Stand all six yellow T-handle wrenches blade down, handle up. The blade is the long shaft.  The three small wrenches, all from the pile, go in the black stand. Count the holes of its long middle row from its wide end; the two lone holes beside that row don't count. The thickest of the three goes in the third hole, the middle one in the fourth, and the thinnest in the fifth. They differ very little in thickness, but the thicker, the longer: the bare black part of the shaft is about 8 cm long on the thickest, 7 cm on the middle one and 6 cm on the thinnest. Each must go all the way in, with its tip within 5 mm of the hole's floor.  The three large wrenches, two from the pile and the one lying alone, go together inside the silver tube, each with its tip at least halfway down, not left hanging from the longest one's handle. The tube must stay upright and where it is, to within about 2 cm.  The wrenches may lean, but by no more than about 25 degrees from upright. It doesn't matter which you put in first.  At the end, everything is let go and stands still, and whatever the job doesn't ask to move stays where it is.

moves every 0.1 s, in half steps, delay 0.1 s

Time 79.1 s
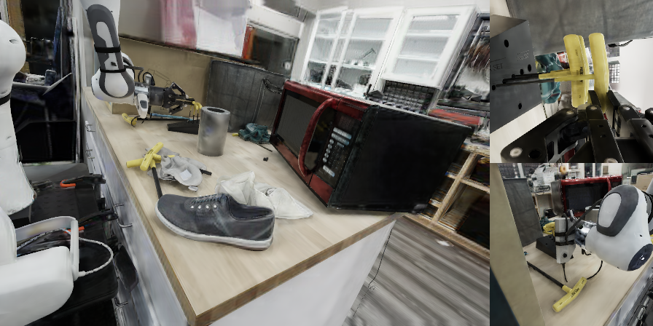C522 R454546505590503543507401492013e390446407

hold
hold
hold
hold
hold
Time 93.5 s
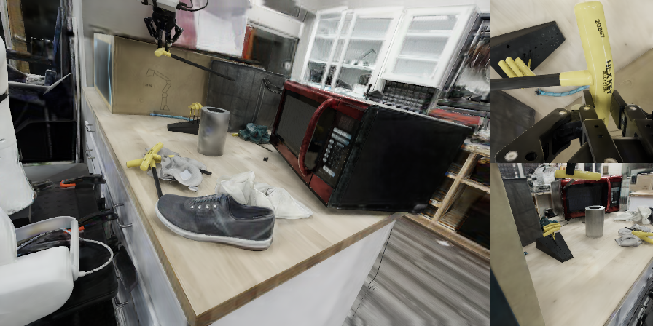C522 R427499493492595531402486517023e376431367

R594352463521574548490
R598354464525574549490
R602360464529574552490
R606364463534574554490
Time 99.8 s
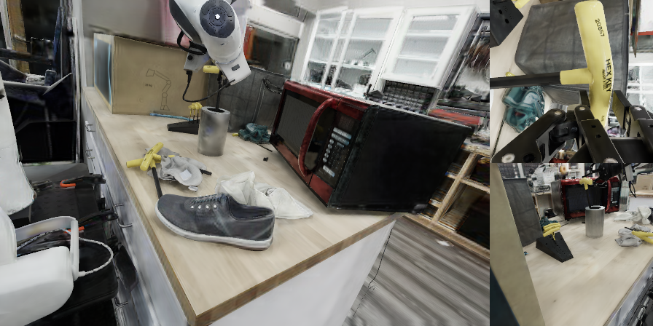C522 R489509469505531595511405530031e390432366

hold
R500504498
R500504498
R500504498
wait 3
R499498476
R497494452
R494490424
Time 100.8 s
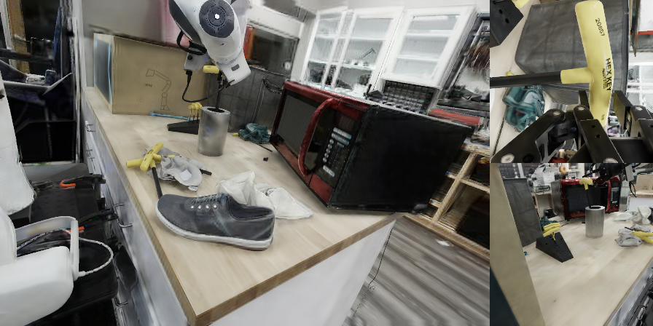C522 R490510468506531595511405530031e389432365

R489486403
R485484409
R485484423
R484490454
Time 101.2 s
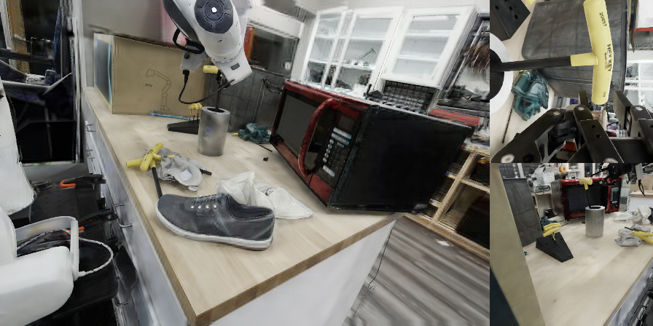C522 R490508455507530595511405530031e386431360

R485494476
R488498489
R491500495
R495502495
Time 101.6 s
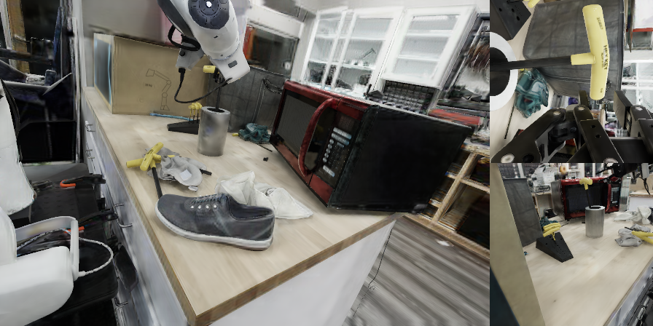C522 R488507452507530595510405529031e384431358

R495502495
R497500496
hold
hold
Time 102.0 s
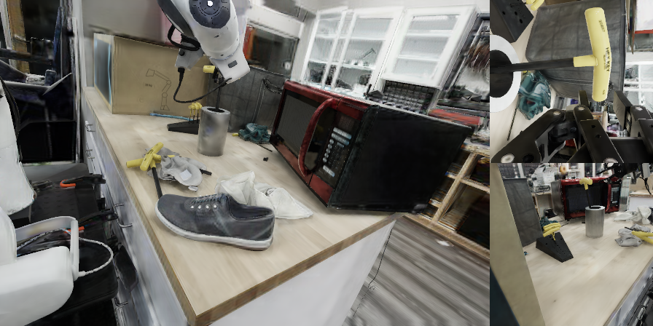C522 R488508452506531595511405530031e383431358

hold
hold
hold
hold
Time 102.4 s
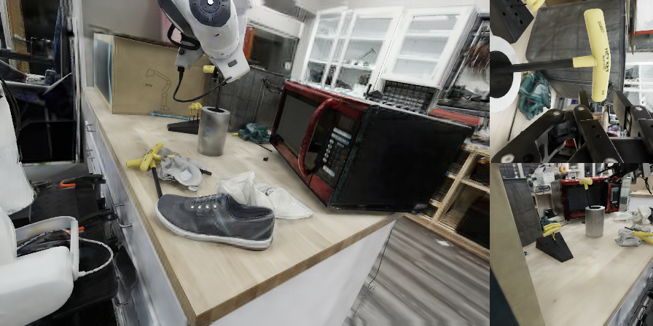C522 R488507452505531595511405530031e383431358

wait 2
R492510483495496497500
R481518466491492495500
R458538447472474486500
R440552434452458476500
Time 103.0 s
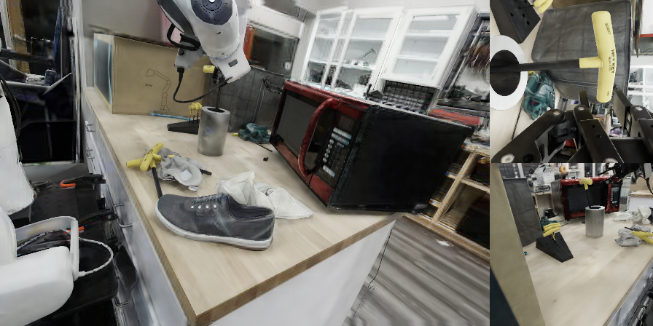C522 R486510448501537593507407537031e382431357

R423568422439444468500
R412576419434436463500
R406584420436432460500
R402594421438430458500
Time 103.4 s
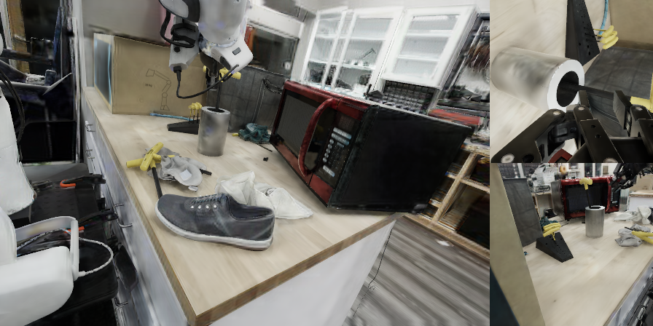C522 R474523435484568572476427564031e378431355

R398602419441426456500
R398606419443422453500
R406608422447418449500
R413608427448416447500
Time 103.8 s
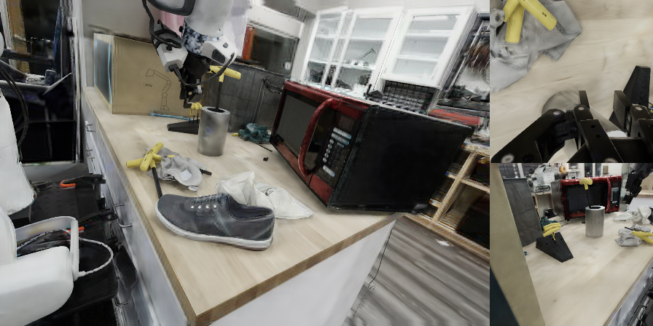C522 R459539423478591536438458567031e372432354

R429600437452414448500
R440592448457414449500
R461574463464422457500
R472560476471430464500
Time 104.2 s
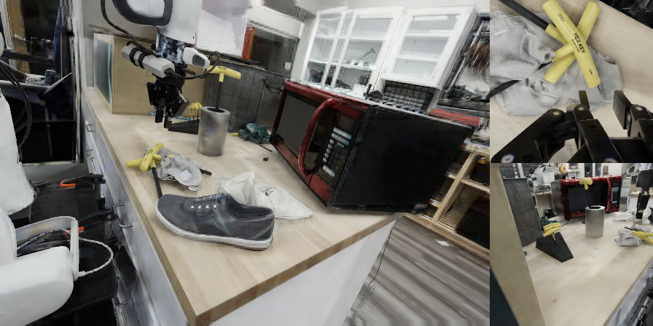C522 R449553413493600503410492542031e365432354

R486540488480444472500
R493528495487456480500
R498514500496472486500
R501504504501482492500
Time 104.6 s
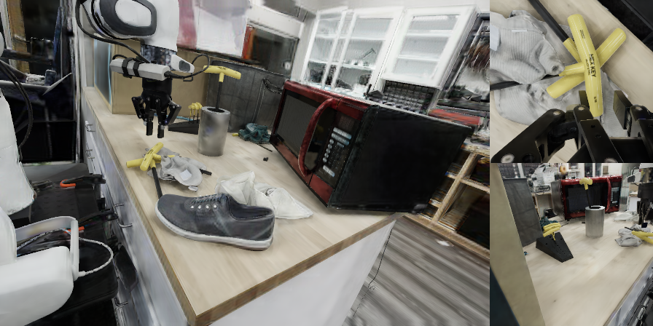C522 R447559411504599491403506522031e363433355

R503500506503486495500
R503498506505488495500
R503498506506490497500
R503498506506490497500
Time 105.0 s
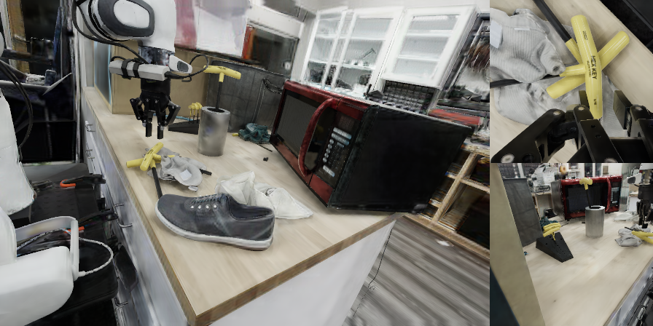C522 R447559411505599491402507519031e362433355

R501498504504494497500
hold
hold
hold
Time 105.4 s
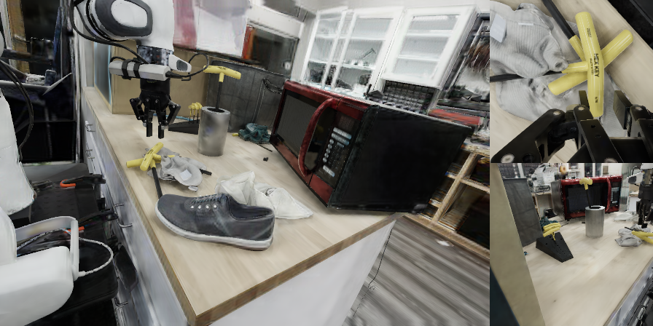C522 R447559411507599492402508517031e362433354

hold
hold
R499502504
R501512504
R500524502502498502500
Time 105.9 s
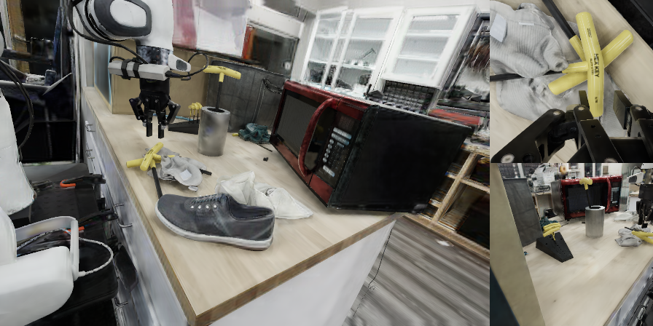C522 R447559411507599492402509516031e362433354

R500540500
R502554500
R504556497
R506554497
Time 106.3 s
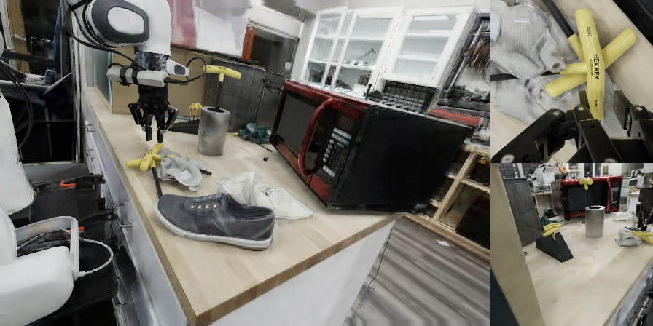C522 R447564411508600494402509516031e364432356

R508542497
R508534497
R508524497
R508518497
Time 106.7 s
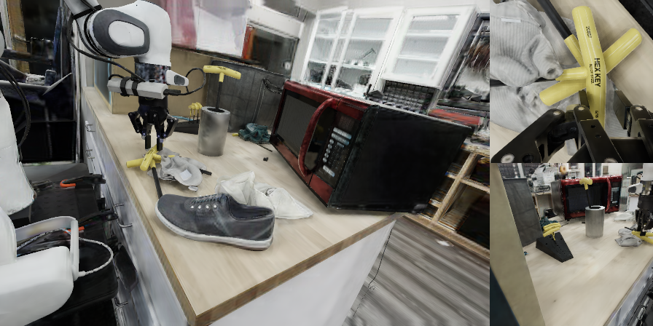C522 R447569411507600494402508516031e368432358

R508514497
R508510497
R508508497
R508508497
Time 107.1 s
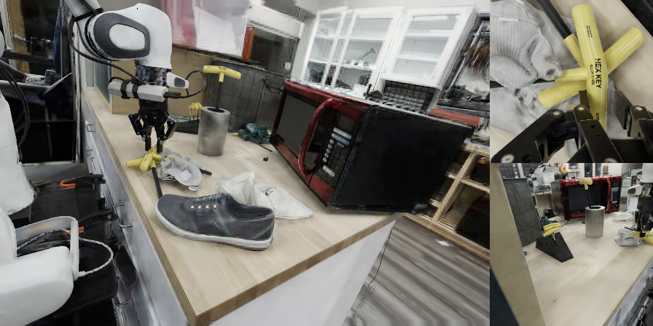C522 R447570411506600495402507516031e370431359

R508508497
R506506497
R506504499498500500469
R504502501500500500469
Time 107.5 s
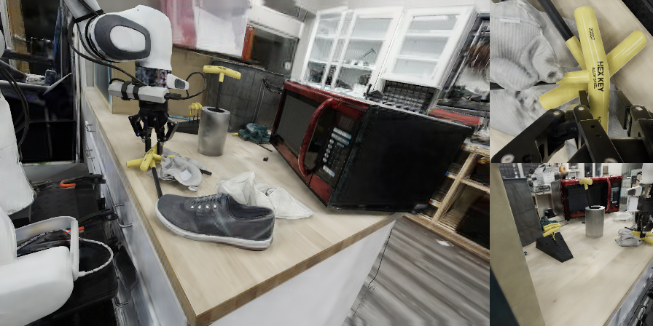C522 R447571410507600493401508515028e370431360

R505498503500502500472
R503498504500502500481
R503498504500502500481
R502498502500502500481
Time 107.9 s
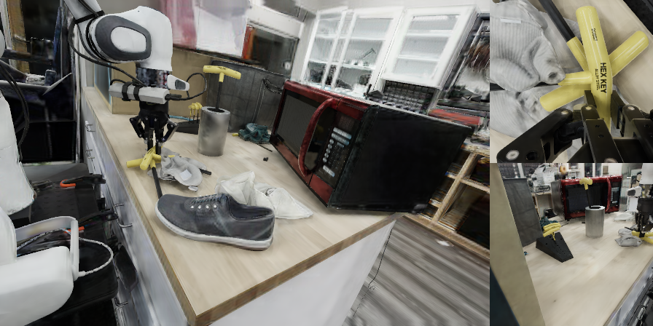C522 R448571411507600493401508515020e371431360

hold
hold
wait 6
R495478495
R492458487
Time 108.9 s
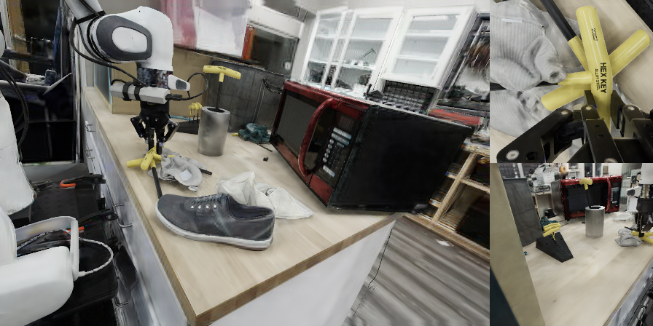C522 R448571411507600494402508516020e370431359

R492428487505514509490
R490402489510528517490
R499374508522552531490
R506356527532568540490
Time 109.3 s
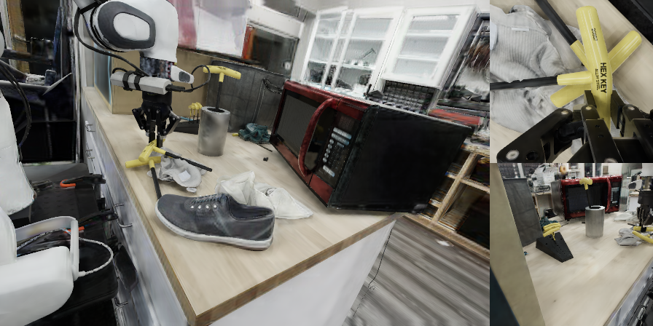C522 R449561409500600496404501529020e366432355

R517344548539574547490
R525340561541572549490
R534342572541564549490
R541344577539558549490
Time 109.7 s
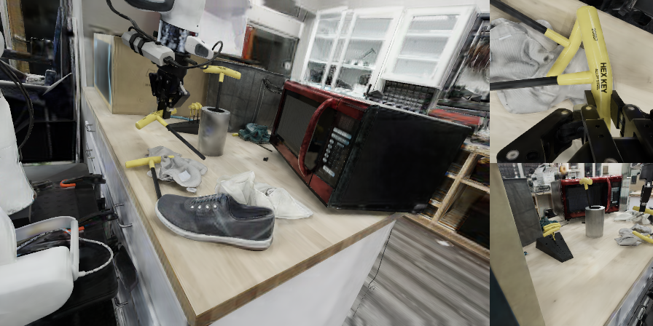C522 R453537415481596519424473560020e365433351

R548348584541552549490
R555352589541548551490
R561356595545544550490
R568358596547542550490
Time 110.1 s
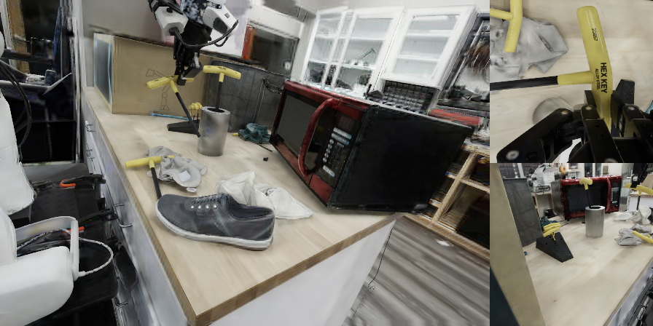C522 R460515425469583546452445568020e371432352

R572362601553538549490
R575364605557536547490
R582370610565534548490
R584376614571532549490
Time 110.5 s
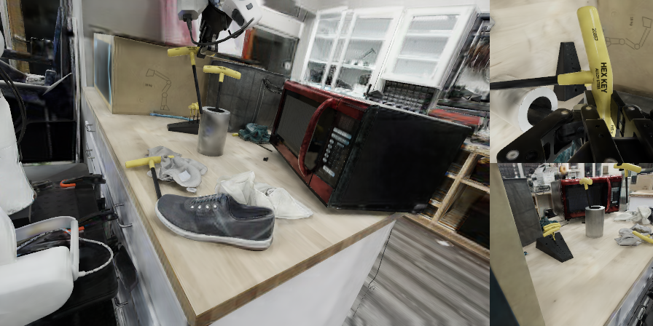C522 R471495439466559574481419556020e381431357

R589398617564524540490
R593418616553516531490
R578466598533508520490
R564504580518502512490
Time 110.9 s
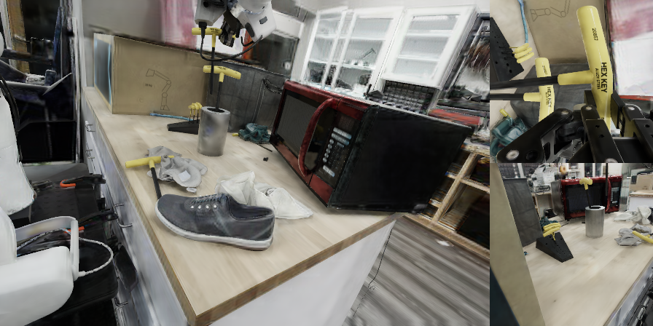C522 R483483454468530590502405532020e391432362

R542524553511500507490
R527528533508498503490
R515512518508498501490
R508496513510500499490
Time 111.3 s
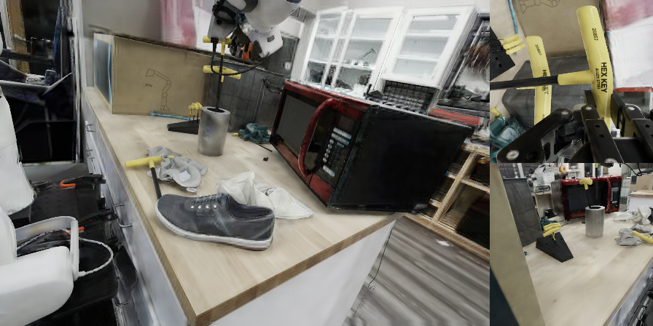C522 R487489459467529590505405532020e398434367

R505484509510500499490
R503480510510500499490
R503482510510500499490
R501482510510500499490
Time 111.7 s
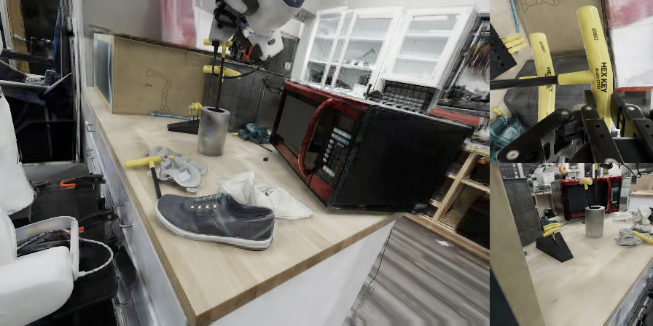C522 R488489460468528590505405531020e399434368

R501488508508500499490
R501492504
hold
hold
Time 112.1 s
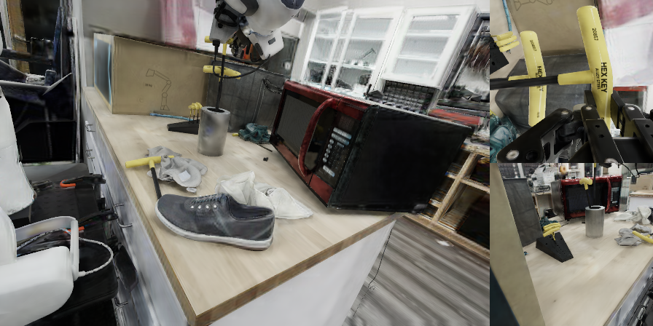C522 R488487461468525591504404528020e399434368

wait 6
R502514500
R504528499
R504540499
R504548497
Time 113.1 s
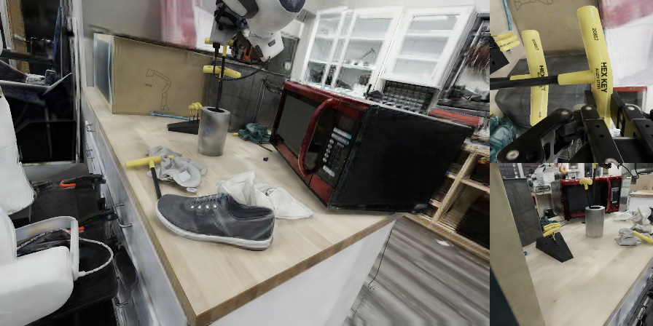C522 R488490461468526591504404528020e401435369

R504550497
R501550496
R501558496
R499566494
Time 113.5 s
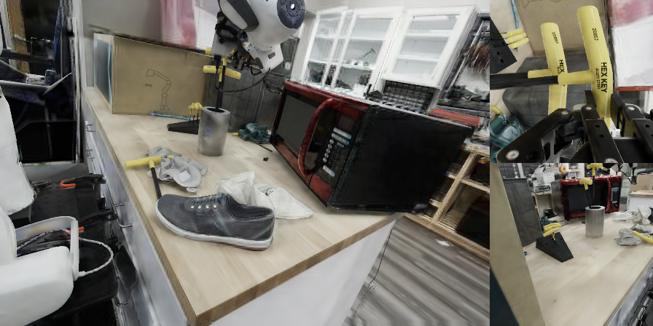C522 R490497461467526591504404529020e404436371

R499584494
R501600494
R501610494
R501616496
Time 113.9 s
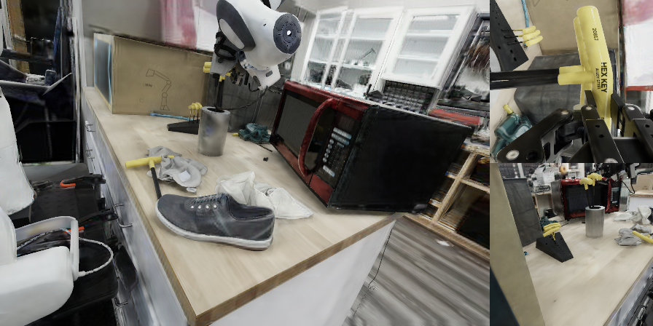C522 R490510461467525591504404528020e409438374

R501614496
R502610498
R502588498
R500566498
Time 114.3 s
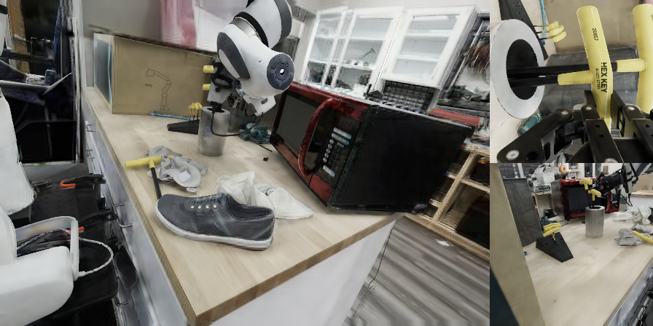C522 R491526460467525591504404528020e415442378

R498542498
R498526500
R498512500
R496504501
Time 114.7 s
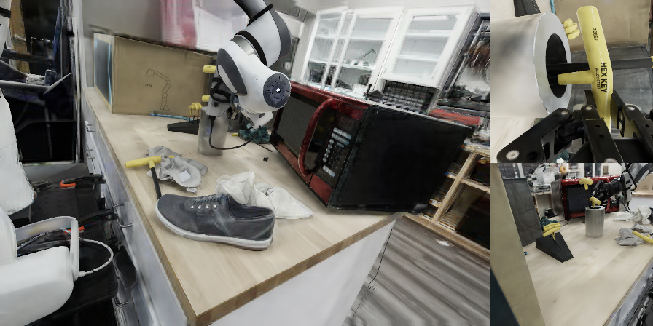C522 R491532460467525591504404528020e418444379

hold
hold
hold
hold
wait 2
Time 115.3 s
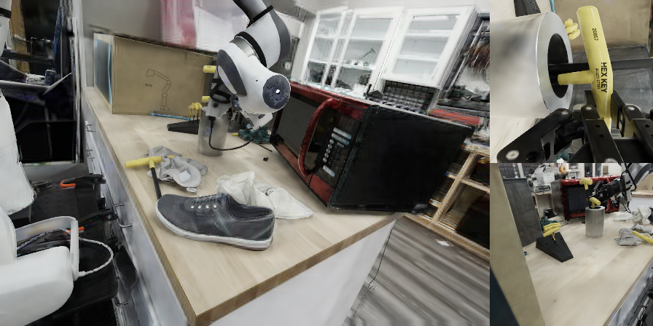C522 R491532460467525591504404528020e419445379

hold
R498502498500500500514
R498502498498500500509
R498502498498500500509
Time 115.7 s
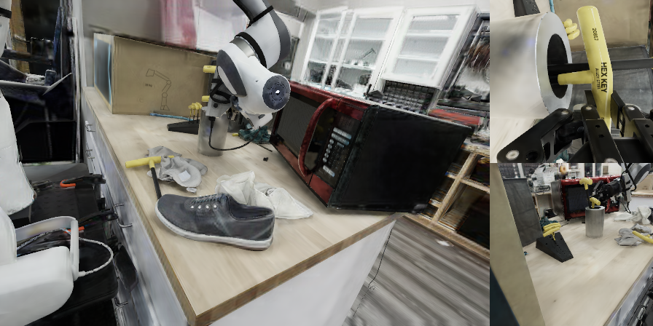C522 R491532460467524591504404527021e419445379

R498502498498500500508
hold
hold
hold
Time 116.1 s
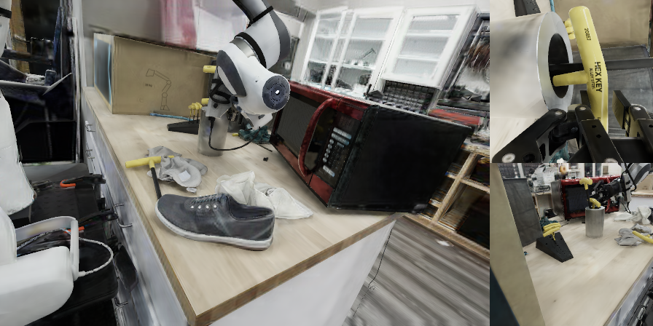C522 R491532460467525591504404528029e419444379

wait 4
R507498477
R514496454
R526492428
R534486407
R529482415
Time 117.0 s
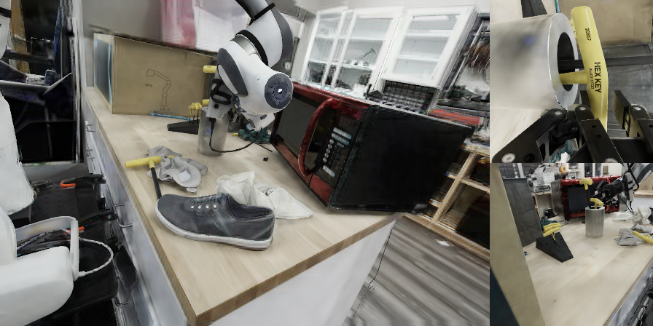C522 R494533453469527591504405530029e419444377

R525482430
R517486459
R508494483502494500500
R501498496502494500500
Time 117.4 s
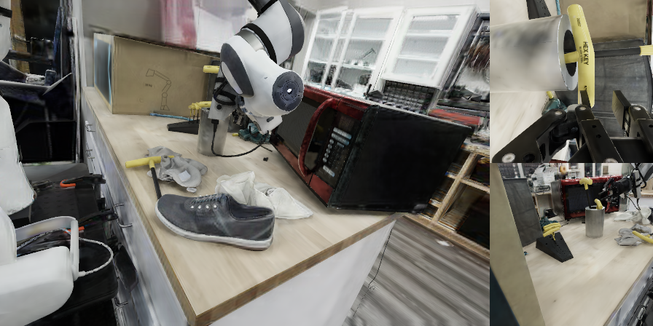C522 R497531444470526592505404529029e419444374

R500500500502494500500
R500500500502494500500
R500500500502494500500
R502502500502494500500
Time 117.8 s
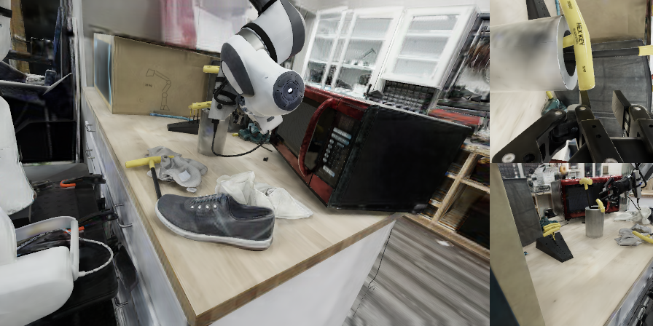C522 R496530444469526592505404528029e420444374

R504504499
R506508499
R504510499
R502508500
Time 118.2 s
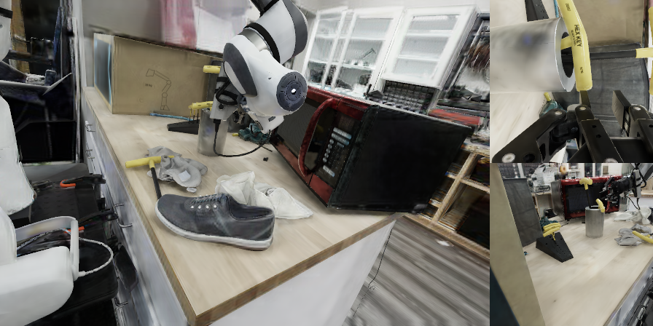C522 R497530444468525591504404528029e421445374

hold
hold
hold
R500496500
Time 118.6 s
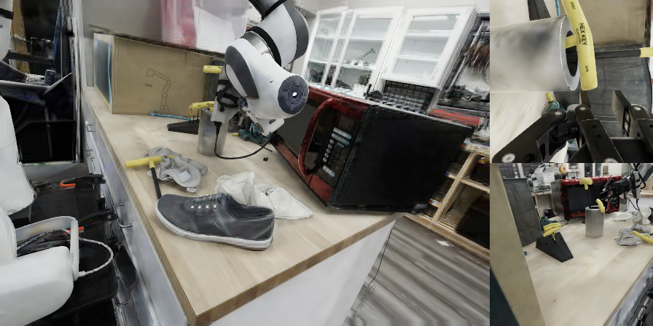C522 R497531444467525591504404528029e421445375

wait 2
R488504484492498503507
R477510467485496506507
R457520451458488516500
R440524444435484525500
R417530439414480522500
